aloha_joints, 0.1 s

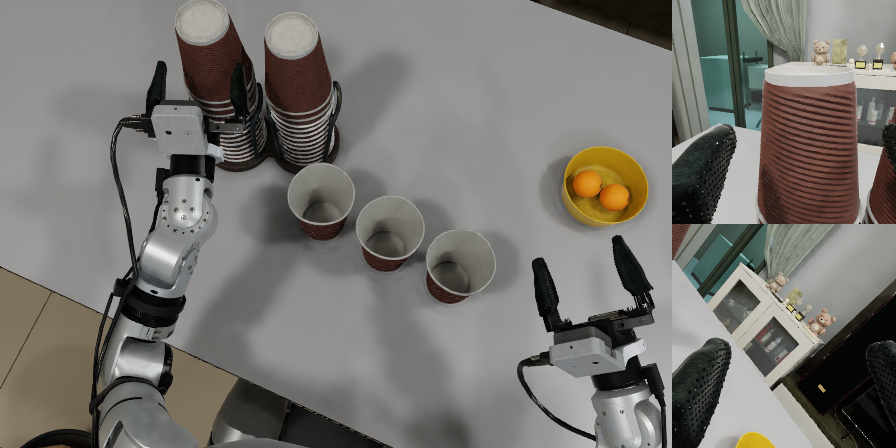R joints -4 -47 -6 -8 17 -13 28, 351 -167 279, 77 61 19, 34 -65 68, 75. L joints -20 31 7 -11 -29 29 26, 406 292 271, 92 35 17, 35 -94 1, 77. Camera 67 -16 961, 31 13 -94, 38 -92 0
[-0.355, 0.547, 0.119, -0.184, -0.514, 0.502, 0.452, 0.99, -0.067, -0.824, -0.112, -0.139, 0.294, -0.233, 0.497, 0.96]

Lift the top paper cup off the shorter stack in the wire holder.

[-0.479, 0.543, 0.091, 0.087, -0.459, 0.381, 0.360, 1.00, -0.067, -0.824, -0.112, -0.139, 0.294, -0.233, 0.497, 0.96]
